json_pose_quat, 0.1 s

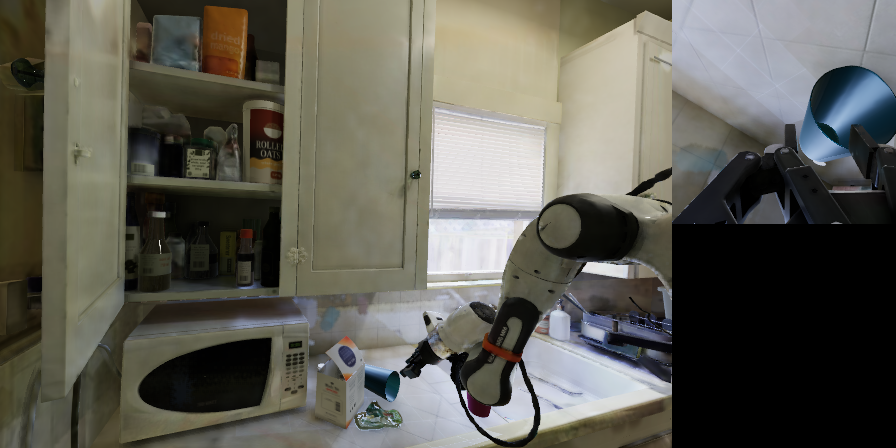R 658 -162 290, 69 -1 -72, -32 89 -32, 44. Camera 87 496 743, 84 -55 -1, -55 -84 3
{"arm": {"position": [0.658, -0.162, 0.290], "rotation": [0.362, -0.216, 0.902, -0.092], "gripper": 0.044}}

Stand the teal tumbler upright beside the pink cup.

{"arm": {"position": [0.692, -0.161, 0.256], "rotation": [0.361, -0.223, 0.901, -0.096], "gripper": 0.045}}
